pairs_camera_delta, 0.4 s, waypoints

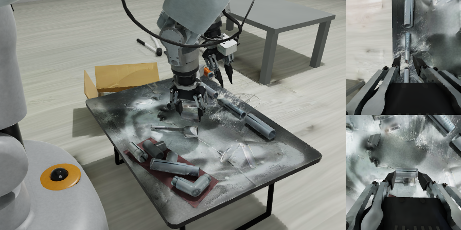R 51 4 944, 12 69 72, 92 20 -34, 53. L 165 -100 1030, 31 86 40, -84 45 -30, 31. Camera 823, 0 -84 -54

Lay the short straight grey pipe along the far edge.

R: position x=+1 y=-12 z=-6 rotation rx=+0.2 ry=+0.2 rz=-0.1 grip=-18 | L: position x=+0 y=+0 z=+0 rotation rx=+0.0 ry=+0.1 rz=+0.0 grip=+2
